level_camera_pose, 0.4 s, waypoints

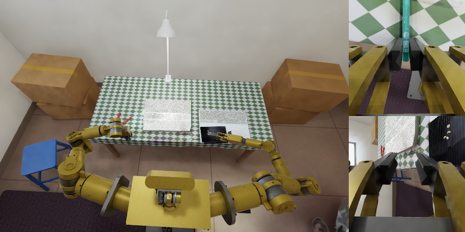R 279 1200 539, -79 47 40, 51 86 -2, 31. L -341 1314 562, -2 99 14, 99 0 12, 9. Camera 1330, 1 86 50, 100 -1 0
R570800385421547540551586498031 L415828390498599514599500512009

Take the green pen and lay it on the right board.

R570800385421547540551586498032 L413824390499599514600500509000
